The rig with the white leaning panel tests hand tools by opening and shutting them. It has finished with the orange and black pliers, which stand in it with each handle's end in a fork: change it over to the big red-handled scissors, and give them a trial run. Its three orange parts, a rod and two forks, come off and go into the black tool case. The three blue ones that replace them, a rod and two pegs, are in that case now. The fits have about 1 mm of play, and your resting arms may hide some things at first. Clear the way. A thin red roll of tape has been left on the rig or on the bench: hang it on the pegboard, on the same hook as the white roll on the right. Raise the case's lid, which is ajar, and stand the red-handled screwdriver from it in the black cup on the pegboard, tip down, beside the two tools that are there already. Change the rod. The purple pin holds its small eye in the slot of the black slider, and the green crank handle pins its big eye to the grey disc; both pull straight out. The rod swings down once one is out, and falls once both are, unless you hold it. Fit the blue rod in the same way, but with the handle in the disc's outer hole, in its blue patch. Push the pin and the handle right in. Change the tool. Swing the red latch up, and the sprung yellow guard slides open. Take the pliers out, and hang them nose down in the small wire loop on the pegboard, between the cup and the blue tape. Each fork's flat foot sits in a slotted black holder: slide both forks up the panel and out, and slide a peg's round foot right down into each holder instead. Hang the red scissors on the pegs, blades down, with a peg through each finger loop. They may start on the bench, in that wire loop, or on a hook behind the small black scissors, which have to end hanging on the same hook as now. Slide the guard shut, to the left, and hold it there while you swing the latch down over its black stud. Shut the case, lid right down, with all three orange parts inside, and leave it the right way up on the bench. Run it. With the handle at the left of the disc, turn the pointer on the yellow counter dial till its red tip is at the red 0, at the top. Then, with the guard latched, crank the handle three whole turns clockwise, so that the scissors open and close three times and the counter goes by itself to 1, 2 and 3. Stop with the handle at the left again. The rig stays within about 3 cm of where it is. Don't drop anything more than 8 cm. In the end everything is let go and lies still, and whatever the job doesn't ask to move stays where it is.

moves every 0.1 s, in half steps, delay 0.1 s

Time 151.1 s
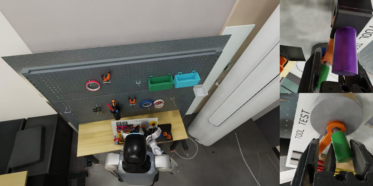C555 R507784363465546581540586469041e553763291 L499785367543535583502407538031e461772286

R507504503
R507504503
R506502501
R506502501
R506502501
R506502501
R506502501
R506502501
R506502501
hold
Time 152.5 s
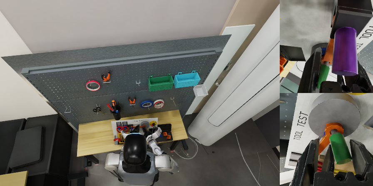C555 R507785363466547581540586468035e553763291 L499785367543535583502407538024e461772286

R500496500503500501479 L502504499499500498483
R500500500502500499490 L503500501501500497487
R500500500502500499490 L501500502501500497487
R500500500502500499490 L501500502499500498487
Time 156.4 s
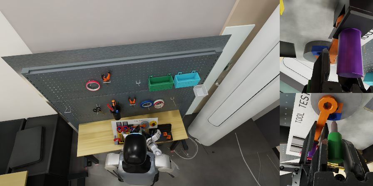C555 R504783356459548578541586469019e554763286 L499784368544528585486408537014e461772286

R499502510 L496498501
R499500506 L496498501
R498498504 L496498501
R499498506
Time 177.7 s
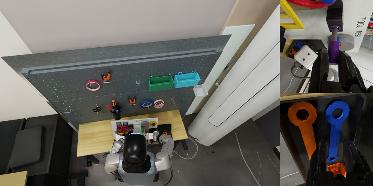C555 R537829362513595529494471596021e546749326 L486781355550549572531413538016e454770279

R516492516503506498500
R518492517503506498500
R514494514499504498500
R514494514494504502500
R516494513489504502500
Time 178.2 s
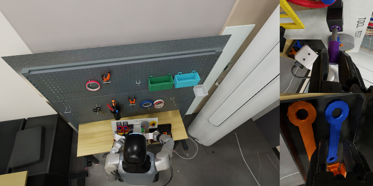C555 R537829362512595528494472596021e546749326 L486781355550549572531413538016e454770279

R516494513487504502500
R515494512487504502500
R516494513489504502500
R516492513496504501500
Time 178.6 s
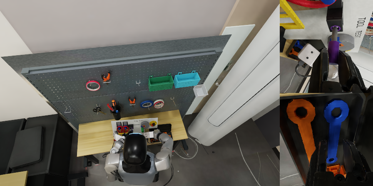C555 R537830362510597520494480598021e544749327 L486781355550549572531413538016e454770279

R516492513
R515492512
R516492513502506499500
R516492513502506499500
R516492513502506499500
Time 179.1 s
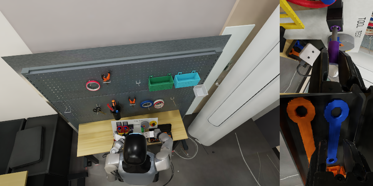C555 R537830363509598518493482598021e544749327 L486781355550549572531413538016e454770279

R516492513503506498500
R516492513503506498500
R515492512503506498500
R515492512501506497500
R515492512501506497500
R516492513502506496500
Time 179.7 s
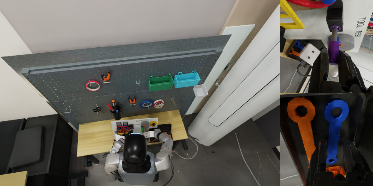C555 R537830363509598518493483598021e544749327 L486781355550549572531413538016e454770279

R515492512503506498500
R515492512503506498500
R515492512502506499478
R518492512502506499478
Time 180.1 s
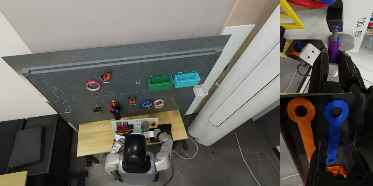C555 R537830362509598518493483598017e543749327 L486781355550549572531413538016e454770279

R516492513503506498486
R513492513503506498486
R516492513503506498487
R516492513
R515488512506506498490
R514482510509506499490
R513480508516506499490
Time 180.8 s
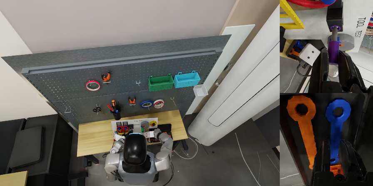C555 R538830362510598519494482598014e544749327 L486781355550549572531413538016e454770279

R510478508523508502490
R508478509528510503490
R507476510531512503490
R507472510526512502490
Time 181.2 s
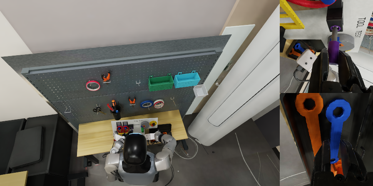C555 R539828360510595529495471596014e550747325 L486781355550549572531413538016e454770279

R511466509520510501490
R515458504514510500490
R514456500510508501490
R513460501507508500490
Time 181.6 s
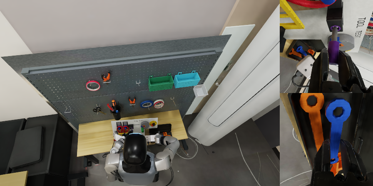C555 R539824358510592537498463593014e555746323 L486781355550549572531413538016e454770279

R509468503504508499490
R506476513506506501490
R509482518504506499490
R510486522506506501490
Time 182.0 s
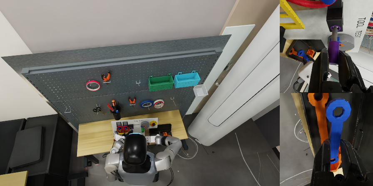C555 R539821355511592537499463593014e557744322 L486781355550549572531413538016e454770279

R510488522504506499490
R509488521504506499490
R511488519504506499490
R511490519504506499490
R509490521506506501490
R509490521504506499490
R511490519504506499490
R511490519504506499490
R509488518506506501490
R509488518504506499490
R508490519504506499490
R511490519504506499490
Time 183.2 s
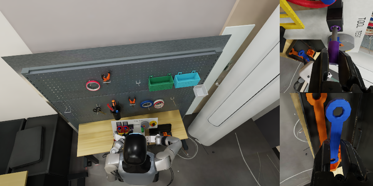C555 R540820356511592538499462593014e557744322 L486781355550549572531413538016e454770279

R509490521506504501490
R511490519506506501490
R511490519504506499490
R512490518504506499490
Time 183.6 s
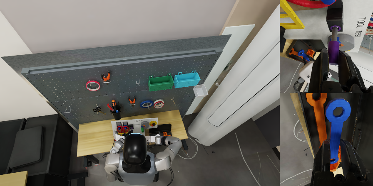C555 R539820356511592538499462593014e558744322 L486781355550549572531413538016e454770279

R512490518504506499490
R508482516501504509490
R505476511499502517490
R498456504495504539490
R484442501494506559490
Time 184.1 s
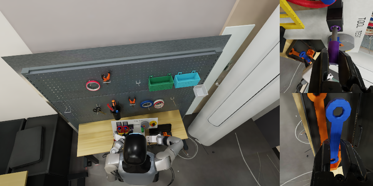C555 R540819355505593536501464593014e561742321 L486781355550549572531413538016e454770279

R474420493495522575490
R454408490497534586490
R447398492502550585490
R445396501505560583490
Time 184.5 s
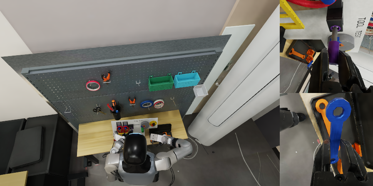C555 R537809349473591532527475593013e571733312 L486781355550549572531413538016e454770279

R445398508506568578490 Le514502500
R451402513504572574490 Le514502500
R453404520501572574490
R457408522500574572490
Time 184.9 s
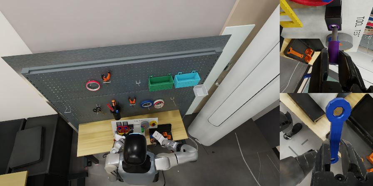C555 R527795345450574546567499574013e576729303 L486780355550548572530412538016e456771279

R458410531495572571490
R458414535490570572490
R459420542485568570490
R459428542480566571490
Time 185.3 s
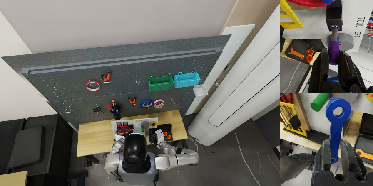C555 R518783346446556563584537540013e576732299 L486781355550549572531413538016e456771279

R461436550474566568490
R462444554469566564490
R463458563464570558490e439602524 L503500501e514502503
R462468569465572552490e407610534 Le516502502
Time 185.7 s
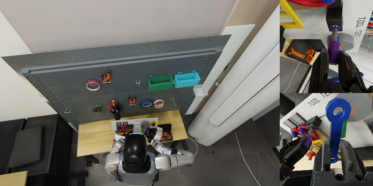C555 R508774352451548573568573498013e570744301 L486781355550549572531413538016e456771279

R470482571471572539490
R482498570478572524490 L503500501
R492508560486566512490 L504498502499502498490
R498514552492558503490 L506498501
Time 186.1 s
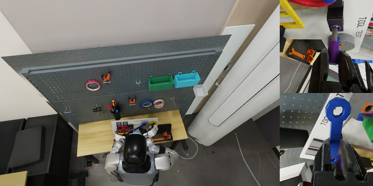C555 R498771361468552579540583461013e551760307 L486781355550549571532413538016e457771279

R507514539499544498490 L504498499
R506510530501532497490 L504498499
R512504521502520496490 L504498499
R510498515503510498490 L504498499
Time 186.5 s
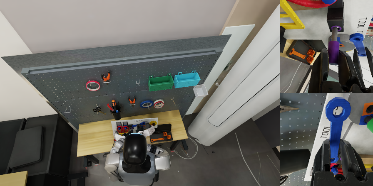C555 R496774366486555582529582450013e538764309 L486781355550550571532413538016e458771280

R512494511504506499490 L504496499
R509494511504504499490 L504496499
R509494511504504499490 L503498501
R509494511504504499490 L503498501
R509494511504504499490
R508494509 L502496499
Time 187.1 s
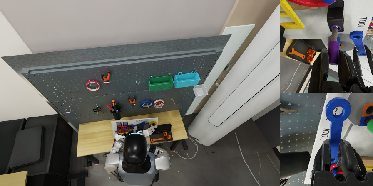C555 R497774367488555583528582450013e537764309 L486781355550550571532413539016e458771280

R507496507 L502496499
R504496507
R503496505
R503496505
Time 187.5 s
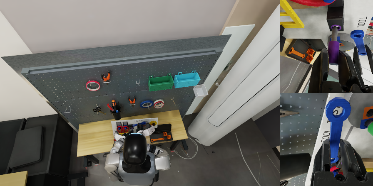C555 R497774367489554583528582450013e537764309 L487781355550550571531413539016e458771280

R502496503
R502496503
R502496503
R502496503
R502496503
R502498503
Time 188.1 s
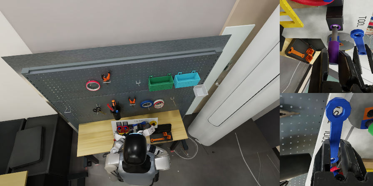C555 R497774367489554584528582451013e537764309 L487781355551549571531413538016e458771280

hold
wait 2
R498504504
R493508507500498500490
R489512509500496500490
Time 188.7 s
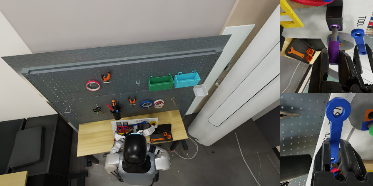C555 R498774368489553584528583451013e537764309 L487781355551549571531413538016e458771280

R484514508498494501490
R483514507499494503490
R483514504498496504490
R487512499
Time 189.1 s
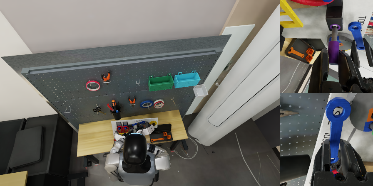C555 R496776370488553584529583452013e537764310 L487781355551549571531413538016e458771280

R489512495
R492508496
R492506496
R495506496
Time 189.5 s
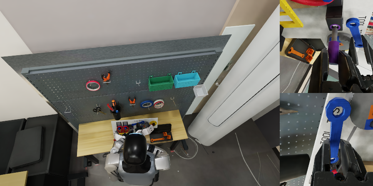C555 R495777370487553584528583452013e536764309 L487781355551549571531413538016e458771280

R494504494
R494504494
R494504494
R494504494
R494504494
R497504495
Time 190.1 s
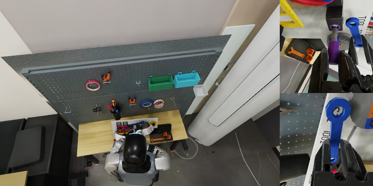C555 R495777370487553584528583452013e536764309 L487781355551549571531413538016e458771280

R498504497
hold
hold
R499506498499500503490
R499508496
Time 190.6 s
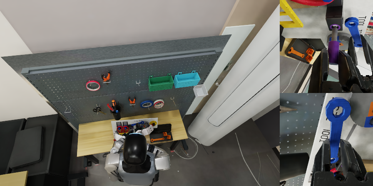C555 R494777370486553584528583452013e536764309 L487781355551549571531413538016e458771280

R498512494
R499516491
R499520491497500502490
R497512495
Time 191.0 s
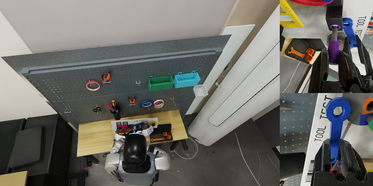C555 R494779368486554583527583451013e536765308 L487781355551549571531413538016e458771280

R495512496501500504490
R497514495
R497514495501502504490
R497512495
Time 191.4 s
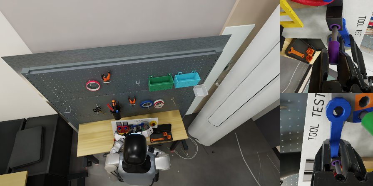C555 R494782367485554583525583451013e535766306 L487781355551549571531413538016e458771280

R496506498
hold
hold
hold
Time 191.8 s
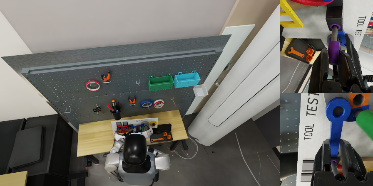C555 R494783367485554583524583450013e535766305 L487781355551549571531413538016e458771280

hold
R497498499502498503490 L500502500
R494496499505498504490
R497498499 L499502503
L499504506
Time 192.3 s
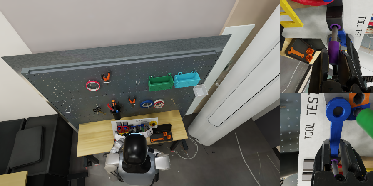C555 R493783367484552584523584452013e535766304 L487781355551549571531413538016e457771280

L498506508
L499506510
L499506513
L500508514
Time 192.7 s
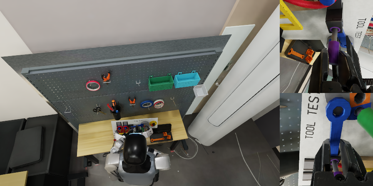C555 R493783367484552584523585452013e535766304 L486781356551549571531413538016e457771281

L500508514e512504514
L501508516e514504514
R498498501499500498490 L499510517
L499510517
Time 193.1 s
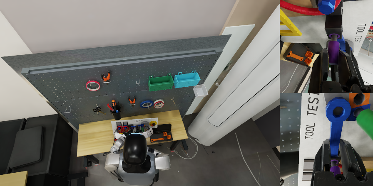C555 R494783367484552584523585452013e535766304 L486782359550549571530413539016e458772283

L501510516
L501508516
R500500500501502504490 L502506511
R499502498499504510490 L500504507
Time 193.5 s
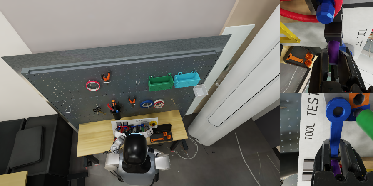C555 R494783367485552584523584452013e535766304 L486783361551549571531413538016e458772285

R496502498500504514490 L499504506
R496504498498506516490 L499504506e516500506
R496502498498502511490 L499504506e516502506
R497500499499500506490 L499504506
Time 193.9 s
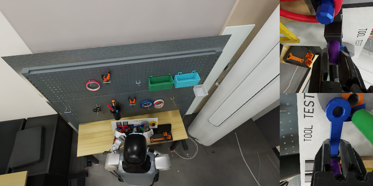C555 R494784367484551584516586451013e535767303 L486783361551549571531413538016e459772285

R496498501 L499504506
R496498501 L499504506
R496498501 L500504507
R496498501 L500504507
R496498501 L499504506
R497498499 L499504506
R497498499 L500504507
R497498499 L500504507
L499504506
R497498499 L499504506
L500504507
L500504507
L500504507
L499504506
L499504506
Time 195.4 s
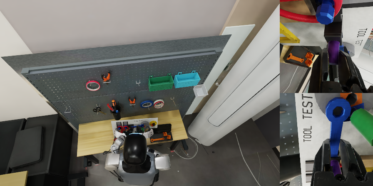C555 R494784367484552584515585450013e535767303 L486783361551549571531413538016e460772286

L500504507
L500504507
L499504506
L499504506
L500504507
L499504506
L499504506
L499504506
L500504507
R498500501500500500534 L499504506500498500525
R498500501500500500534 L499502506500498500525
R506504501497504499526 L499500503500500500518
R514512500496506498506 L501500502
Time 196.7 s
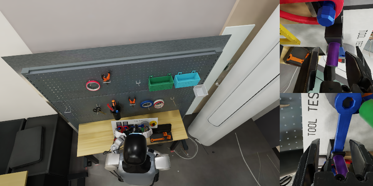C555 R492782367480550584515587452043e534767303 L486784361551549571531413538038e460772286

R515514490496506498500
R515516483496506498500
R519520478499502496500 L503498501
R523522477502498492500 Le514500503
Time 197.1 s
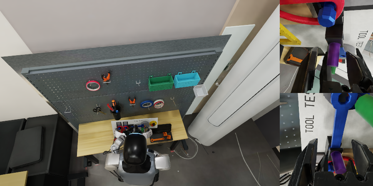C555 R491783365479550584515587452046e535767301 L486784361551549571531413538040e460772286

R533528480504488488500 Le514500503
R536530485506482484500
R542524491505478482500
R545514496506476484500 L500500500
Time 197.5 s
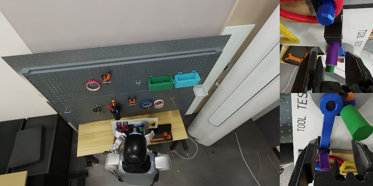C555 R495786362474547584525587459046e542766299 L486783361551549571530413538040e462772286

R536510500502486489500e549484494 Le493500500
R533506502502490492500 L509500499
R525506505e517494493 L507500500e495500496
R538508506502496489500 L516498499
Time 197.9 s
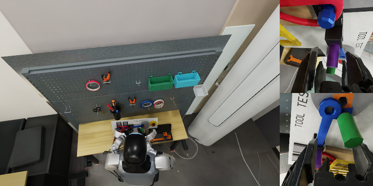C555 R498786361465546582535587466046e550764299 L486784361550549571531413539040e461772286

R532508508500502493500e518492495 L512498499e498500497
R529508507498504494500e515494497 L509500499e492500496
R527508508499506496500 L515500497
R526508507499506496500e508496494 L512500497e497500495
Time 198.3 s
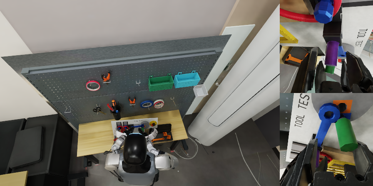C555 R499786361463545581538587469046e553762298 L487783361550549571531413538040e461772286

R531508506498504494500 L521498498
R529508507498506494500e510496493 L513498498e499500496
R527510508498506494500 L517498501501496497500
R524510508499508496500e503500493 L512498499e501500494
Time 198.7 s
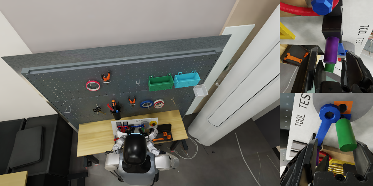C555 R500785361461545580540587470046e554762298 L490783361550549571531413538040e461772285

R527510508499510496500 L516500499501494497500
R527510508498510494500e503500493 L512500499e497500495
R526510509498510494500e502500496 L509498499e492500498
R527510508497510495500 L511498502503494491500
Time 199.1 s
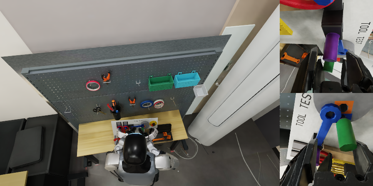C555 R499785361461544580539587471046e554762297 L491784361549549573529413539040e462772284

R527512508497510495500e503500493 L511496502502494489500e501498494
R527512508497510495500e503500493 L508500502500496493500e495500496
R526512507498508494500 L508502502499494488500
R526512507498508494500e504498495 L511502502499494488500e501498494
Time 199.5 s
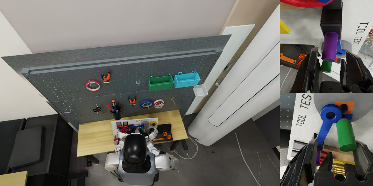C555 R499785361461545580539587471046e554762297 L492783362548546575524411539040e460772284

R526512507498510494500e504498495 L510500501499496491500e498500497
R527512508498510494500 L509502503501488483500
R527512508498510494500e502500496 L509500503501490483500e503498491
R526512507497508495500e504500495 L508502502499494488500e497500495
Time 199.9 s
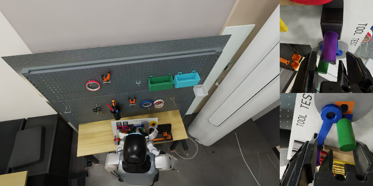C555 R500785361461544581539587471046e553763297 L493782362547541578515409539040e460772283

R526512507497508495500e504500495 L503504498e481500503
R526512507498510494500 L511500502502490482500
R524512508497510495500e502500496 L509500503501490483500e506498494
R524510508498510494500e503498498 L508502502498492487500e499500498
